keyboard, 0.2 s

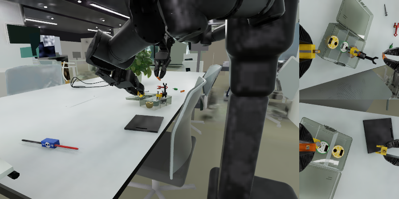R 53 135 960, -21 85 -48, -92 0 40, 14. L -49 179 753, 46 60 65, 88 -23 -41, 24. Camera 297, 0 28 96, 100 1 0

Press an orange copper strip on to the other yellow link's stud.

R> a9 f1 s15 k3 j1 x14 L> a2 f4 k1 j2 x12
